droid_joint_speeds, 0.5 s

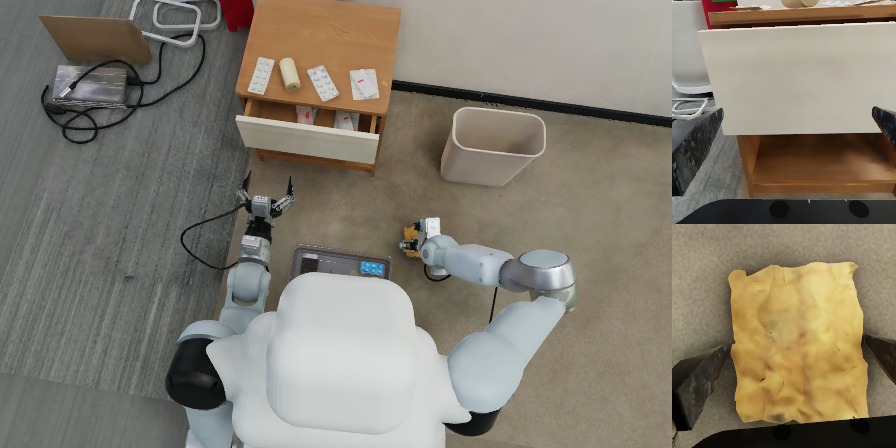R joints -9 53 -86 70 106 -7 24, 453 -232 3, 35 6 -94, 17 -99 0, 98. L joints 90 -87 -31 -115 -1 1 1, 487 214 385, 100 -3 -8, -3 -100 -3, 101. Camera -5 9 1549, 30 2 -95, 10 -100 1

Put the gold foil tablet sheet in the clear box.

[0.06, -0.09, 0.00, 0.17, 0.00, -0.02, 0.07, 0.29, 0.00, 0.00, 0.00, 0.00, 0.00, 0.00, 0.00, 0.00]
